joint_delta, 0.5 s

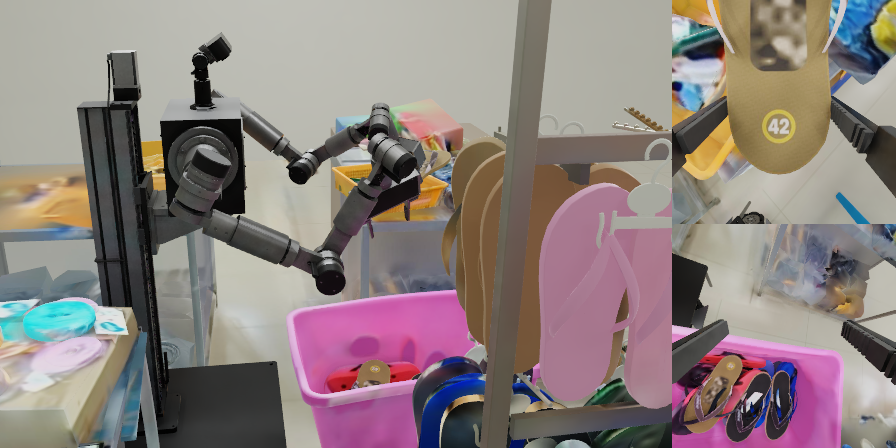R joints 152 -92 -84 -89 39 131 -76, 436 -150 928, 22 56 -80, 92 14 36, 92. L joints -141 -106 121 -72 26 115 -63, 605 337 903, 41 47 -78, 70 -71 -6, 80. Camera 77 -1703 1511, 13 93 -34, 99 -14 0

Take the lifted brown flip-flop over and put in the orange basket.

L492530415536610527320460
